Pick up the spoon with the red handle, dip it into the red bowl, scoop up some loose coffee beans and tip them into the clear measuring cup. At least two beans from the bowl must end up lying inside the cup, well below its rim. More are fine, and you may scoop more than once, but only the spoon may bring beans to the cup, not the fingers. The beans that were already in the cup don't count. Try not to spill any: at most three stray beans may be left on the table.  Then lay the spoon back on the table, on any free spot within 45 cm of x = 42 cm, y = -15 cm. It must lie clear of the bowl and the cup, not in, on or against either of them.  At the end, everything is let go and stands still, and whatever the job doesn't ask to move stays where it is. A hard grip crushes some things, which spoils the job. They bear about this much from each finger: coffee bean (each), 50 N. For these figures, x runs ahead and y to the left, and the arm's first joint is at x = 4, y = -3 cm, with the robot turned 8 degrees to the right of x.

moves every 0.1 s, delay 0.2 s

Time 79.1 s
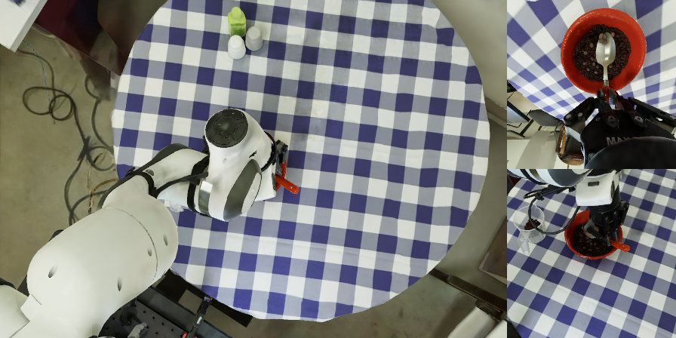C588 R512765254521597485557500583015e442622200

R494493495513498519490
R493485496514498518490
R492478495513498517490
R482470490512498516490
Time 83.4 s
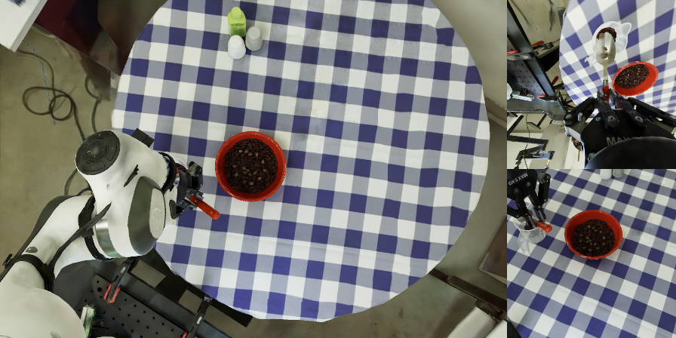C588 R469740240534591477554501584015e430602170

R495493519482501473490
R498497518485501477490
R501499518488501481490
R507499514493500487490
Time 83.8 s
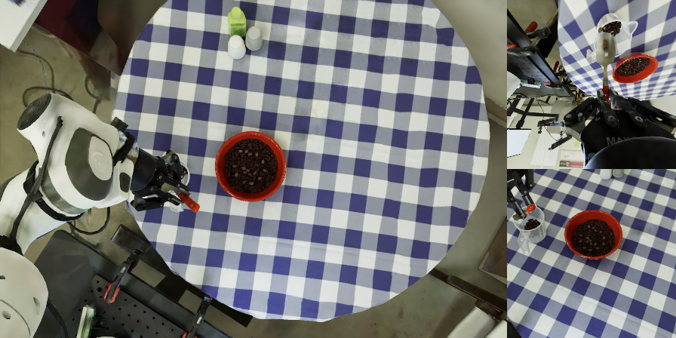C588 R463737243555575463555501584015e427605179

R511497511496500491490
R513494507498500494490
R512491505498500495490
R512491504498500495490
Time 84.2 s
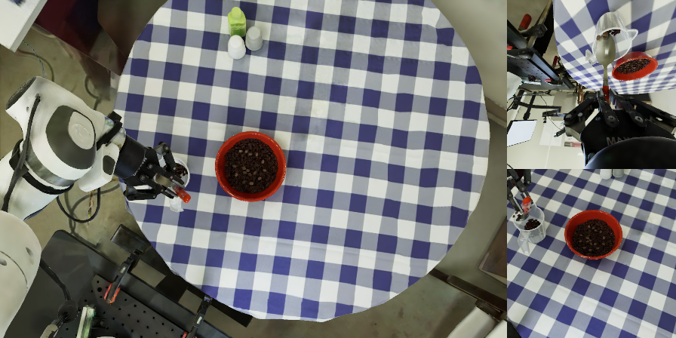C588 R462739245560569459555502583015e427609187

R511492504498500495490
R509495503499500496490
R506498502
R503500501
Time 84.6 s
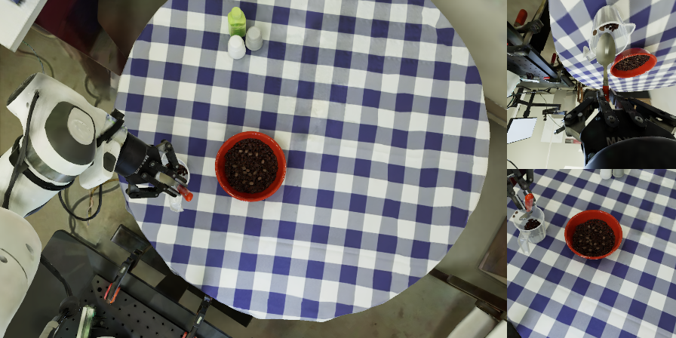C588 R464737246562566458555501583015e427609188

hold
hold
hold
hold
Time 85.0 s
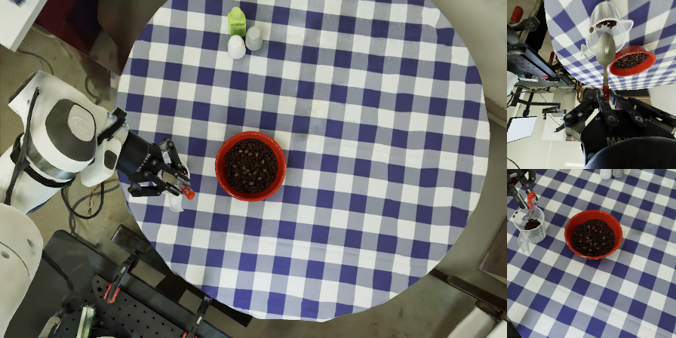C588 R465737246563565458556500583015e427610189

hold
R500493499
R500486499
R502477497501500502490
R503469495502499504490
R509474487505499508490
R514483478507499513490
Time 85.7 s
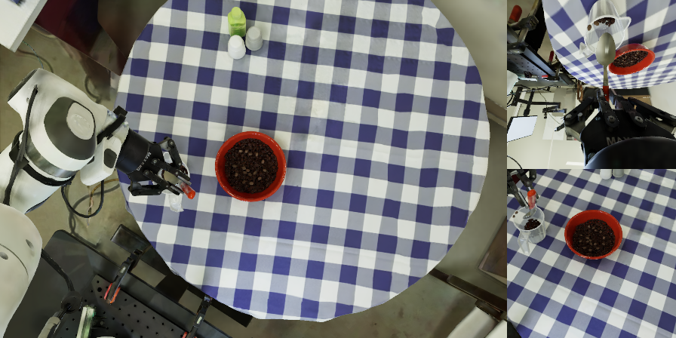C588 R466734247563565458556499583015e427609187

R521497465510499519490
R525508457513499523490
R529515449516499526490
R530519446519499528490
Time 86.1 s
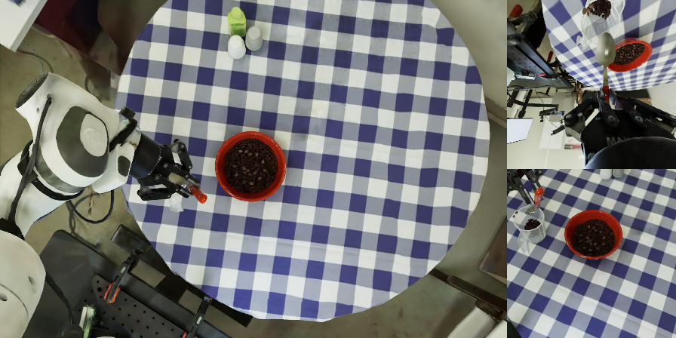C588 R473731243555575463556499583015e428604177

R528526445521499530490
R526531447523498531490
R523538452524498531490
R521543457525498531490
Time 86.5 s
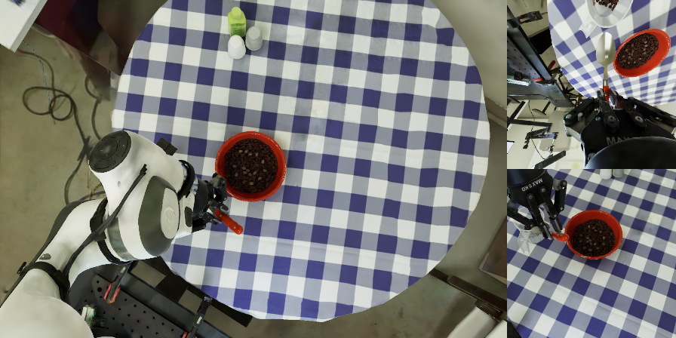C588 R487740229530592476557502582015e433601165

R517548465524499528490
R517553472523499527490
R516559479522499524490e547523538
R516564483521499523490e558531540
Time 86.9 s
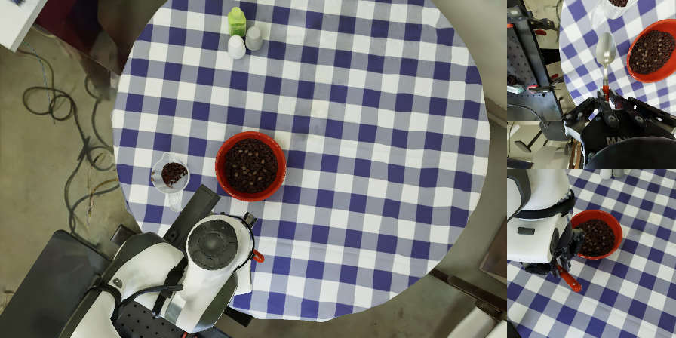C588 R492751218499600496557503582015e439602164

R515564489519499520490e564536537
R514562496517499518490e567540532
R510553501513499514490
R507542506509499510490
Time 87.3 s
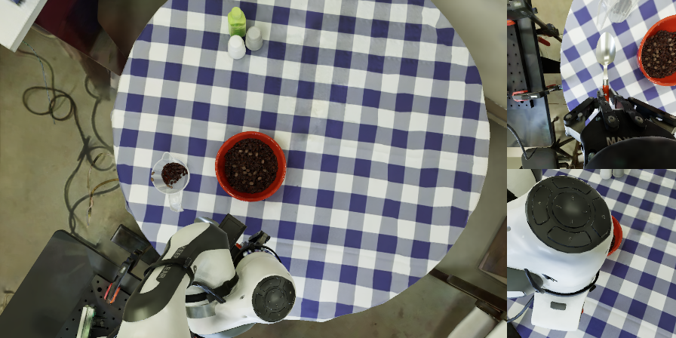C588 R494766212478597513556502583015e450608172

R504529509506500506490
R502520510505500503490
R501512508504501501490
R502507505503501500490
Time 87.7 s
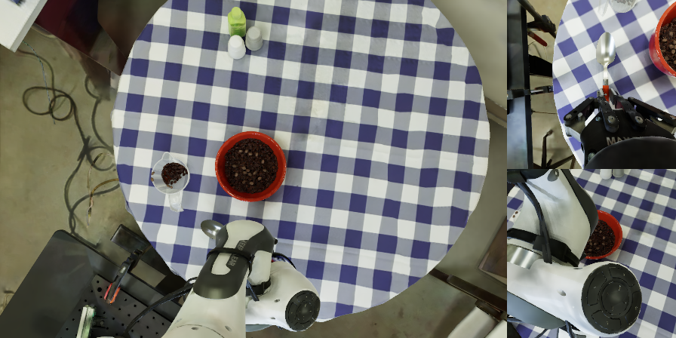C588 R495779213470594517555502584015e462616178

R503503502
R503501501
R503501500
R503501500
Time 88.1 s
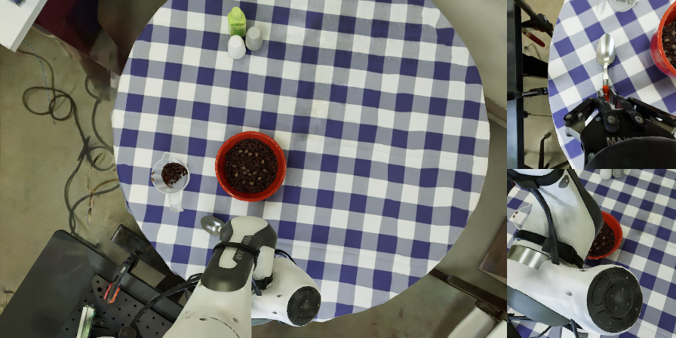C588 R495780214469593518554502584015e464618179

R503501499
R502501499
R502501499
hold
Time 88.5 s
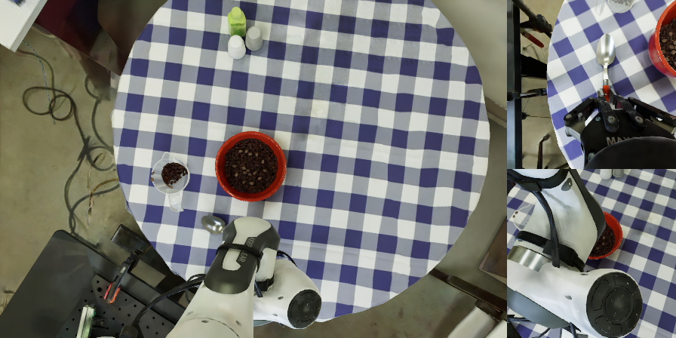C588 R496780214469593520555500583015e465618178

hold
hold
R500499499500500500540
R499497499500500500540
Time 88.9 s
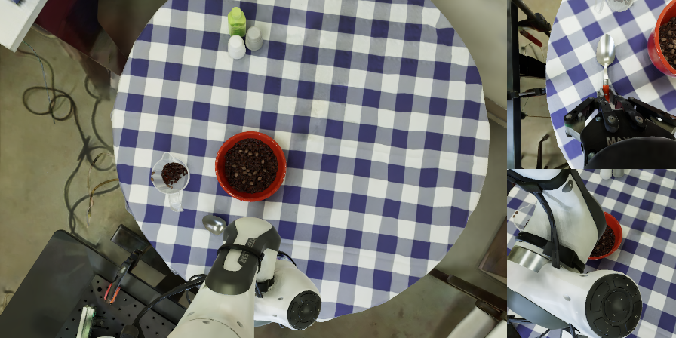C588 R496780214470593520555500583015e465618178

R501484498500500500540
R502471497500500500540
R504451496500500500540
R503434494500500501540
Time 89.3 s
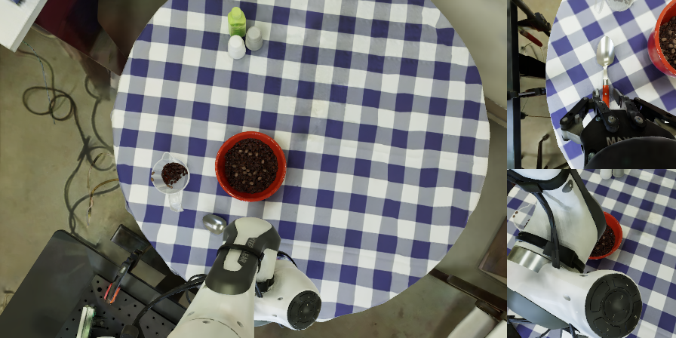C588 R497779214470593520555499583043e464616177

R499424492499500502532
R494421491499501502522
R489434491498501502513
R486448491
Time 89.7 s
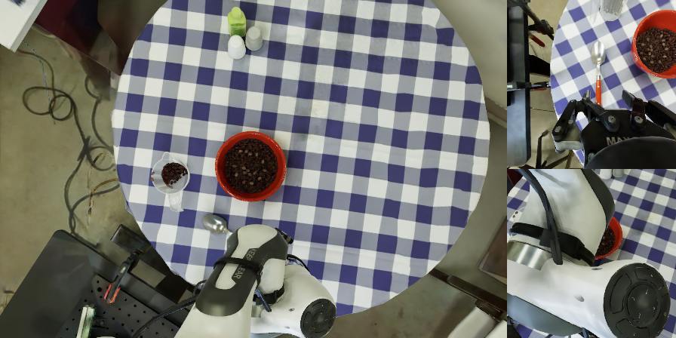C588 R503761214471593522555498584082e456609170

R484467491497501502500
R484481491497500502500
R485489491497500502500
R486492492497500502500
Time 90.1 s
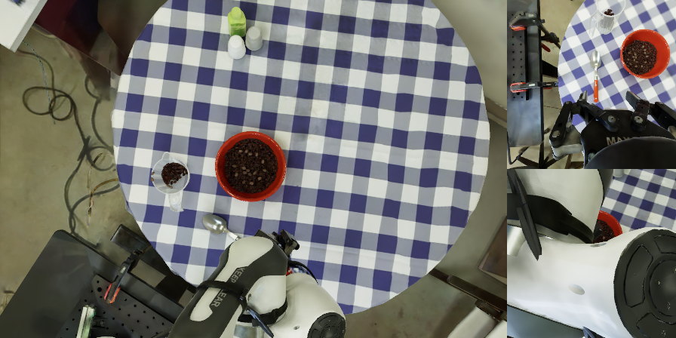C588 R502753214472593522555497583084e450605164

R488492493497500502500
R489491493497500502500
R490491495
R493492497
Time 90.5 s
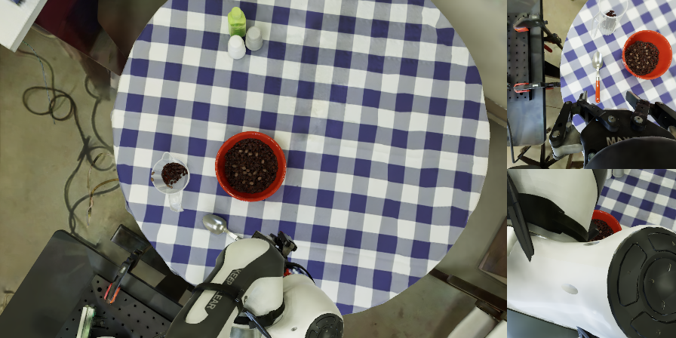C588 R501753212471593521555499584084e448604163

R496495498
R498498499
hold
R501502500
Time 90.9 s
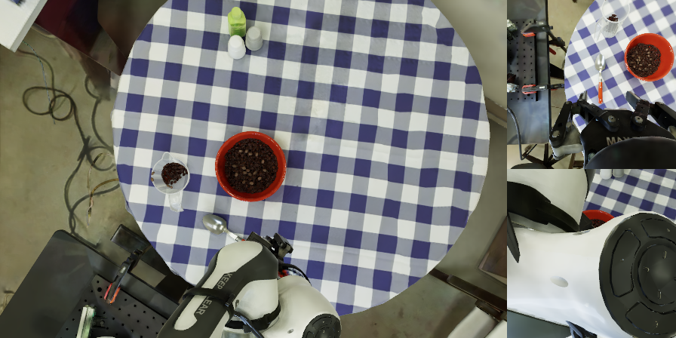C588 R499750212470593520555500583084e446603162

R502502501
R502502501
R502502501
R502502501
R502502501
R502502501
R502502501
R502502501
R502502501
R502502501
R502502501
R502501501
R502500501
hold
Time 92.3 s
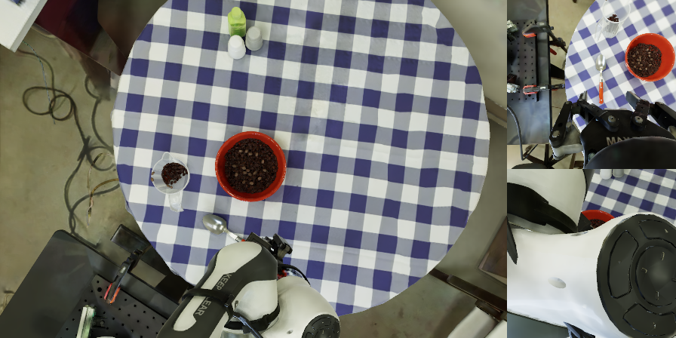C588 R499751211470593520555500583084e446603162

hold
hold
hold
hold
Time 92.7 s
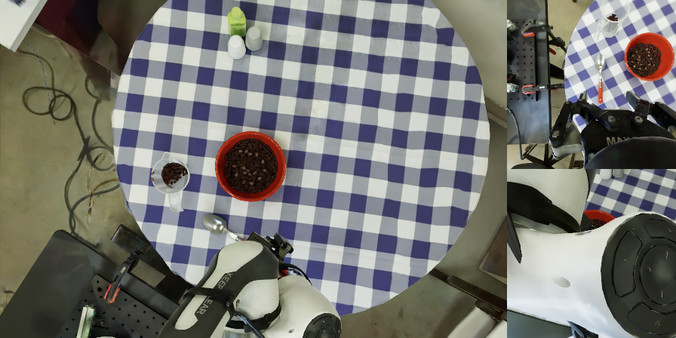C588 R499751212470593520555500583084e446603162

done
